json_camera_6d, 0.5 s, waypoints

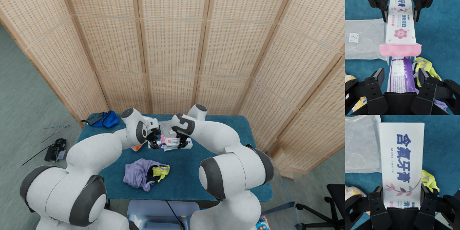R 36 180 1121, -35 67 65, 22 74 -64, 55. L -96 170 1062, 36 55 75, 21 74 -64, 58. Camera 1146, 1 -66 -75
{"right": {"position": [0.036, 0.180, 1.121], "rotation": [0.909, 0.082, 0.408, 0.220, 0.737, -0.639], "gripper": 0.055}, "left": {"position": [-0.096, 0.170, 1.062], "rotation": [0.907, -0.394, -0.150, 0.214, 0.736, -0.642], "gripper": 0.058}}

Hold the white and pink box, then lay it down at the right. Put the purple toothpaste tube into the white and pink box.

{"right": {"position": [0.037, 0.180, 1.121], "rotation": [0.909, 0.081, 0.408, 0.220, 0.738, -0.638], "gripper": 0.015}, "left": {"position": [-0.125, 0.158, 1.036], "rotation": [0.762, -0.538, -0.361, 0.219, 0.738, -0.638], "gripper": 0.050}}
